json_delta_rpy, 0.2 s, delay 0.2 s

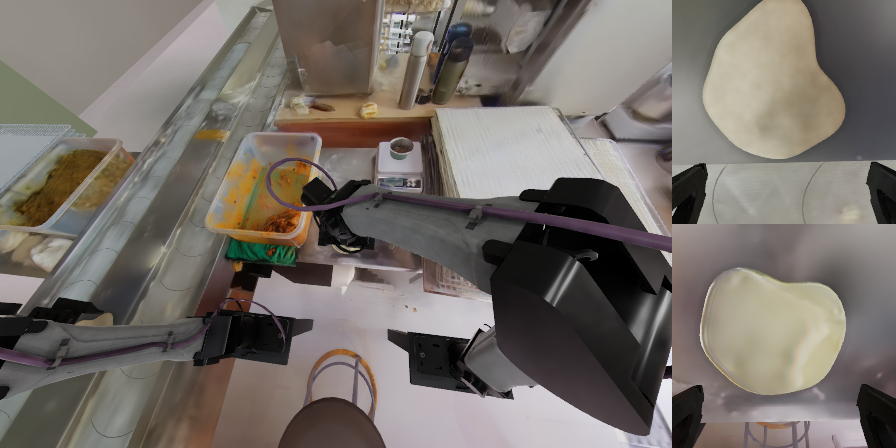R 256 22 16, 20 -1 -98, 0 -100 1, 88. L -42 613 55, -2 16 -99, 100 -4 -2, 89. Camera 59 0 516, 43 11 -90, 10 -99 -7

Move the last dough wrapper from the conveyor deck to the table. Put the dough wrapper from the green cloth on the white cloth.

{"right": {"grip": 1.00}, "left": {"position": {"x": -2.0, "y": 1.4, "z": -1.0}, "rotation": {"roll": 0.0, "pitch": 0.0, "yaw": 0.2}}}
